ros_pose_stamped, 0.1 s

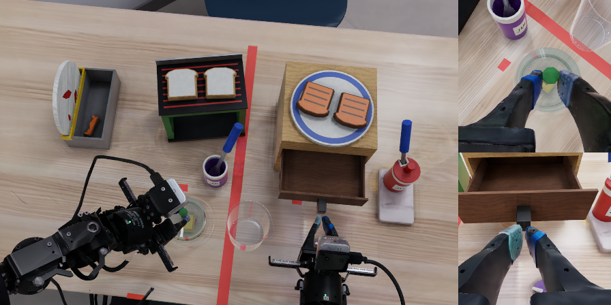R 245 -141 101, 96 2 -27, 2 -100 0, 3. L 228 90 91, 43 -54 -72, -78 -63 1, 14. Camera 54 -10 899, 34 4 -94, 12 -99 0
right_pose: {position: {x: 0.2455, y: -0.1411, z: 0.1008}, orientation: {x: -0.796, y: -0.008, z: -0.606, w: 0.006}}
right_gripper: {position: 0.0028}
left_pose: {position: {x: 0.2281, y: 0.0904, z: 0.0913}, orientation: {x: 0.838, y: -0.398, z: 0.335, w: 0.165}}
left_gripper: {position: 0.0142}

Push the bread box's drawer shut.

right_pose: {position: {x: 0.2692, y: -0.1409, z: 0.1010}, orientation: {x: -0.796, y: -0.007, z: -0.605, w: 0.007}}
right_gripper: {position: 0.0025}
left_pose: {position: {x: 0.2303, y: 0.0894, z: 0.0884}, orientation: {x: 0.838, y: -0.396, z: 0.339, w: 0.162}}
left_gripper: {position: 0.0000}
